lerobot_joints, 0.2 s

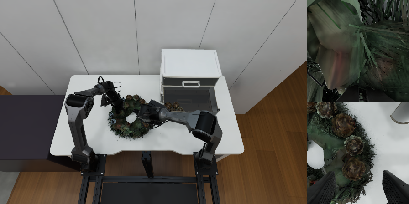R joints 63 102 -72 -20 61 105, 205 -9 157, 27 -2 -96, -48 -87 -12, 57. L joints -13 120 -72 -21 57 -100, 318 153 51, -22 -33 -92, 96 10 -27, 1. Camera -184 -22 1040, 49 -2 -87, -2 -100 1
{"right_j1.pos": 62.9, "right_j2.pos": 102.1, "right_j3.pos": -72.0, "right_j4.pos": -19.7, "right_j5.pos": 60.6, "right_j6.pos": 104.5, "right_grip.pos": 57, "left_j1.pos": -13.4, "left_j2.pos": 119.6, "left_j3.pos": -71.9, "left_j4.pos": -21.0, "left_j5.pos": 56.5, "left_j6.pos": -100.4, "left_grip.pos": 1}

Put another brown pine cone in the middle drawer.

{"right_j1.pos": 64.2, "right_j2.pos": 105.6, "right_j3.pos": -74.8, "right_j4.pos": -19.3, "right_j5.pos": 62.3, "right_j6.pos": 107.0, "right_grip.pos": 58, "left_j1.pos": -13.1, "left_j2.pos": 122.2, "left_j3.pos": -69.8, "left_j4.pos": -19.1, "left_j5.pos": 55.0, "left_j6.pos": -100.1, "left_grip.pos": 3}
